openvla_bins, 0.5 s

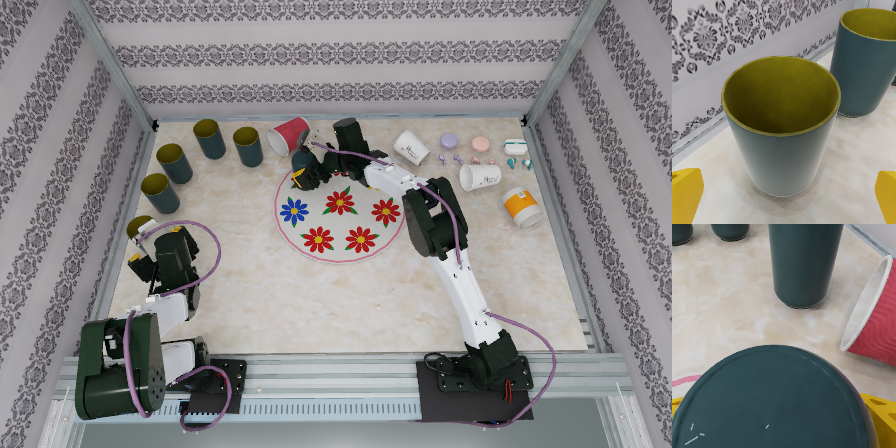R -92 -157 1110, -84 0 54, 31 -82 48, 73. L -418 50 972, -61 -39 69, 75 -58 33, 87. Camera 955, -1 -50 -87

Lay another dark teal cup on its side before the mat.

131 118 107 128 128 128 239 128 128 128 128 129 128 237
